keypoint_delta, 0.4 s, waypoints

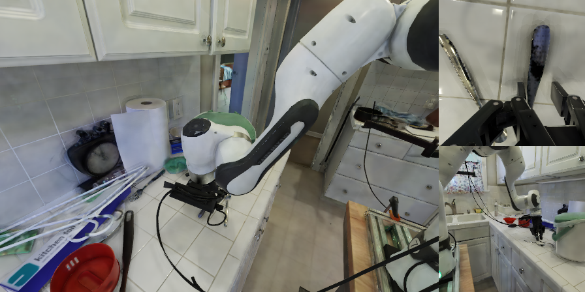R -8 516 478, 10 97 24, -93 0 38, 31. Camera 532, 3 51 86, 100 -7 0

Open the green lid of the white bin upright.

R505474490496495525503494518
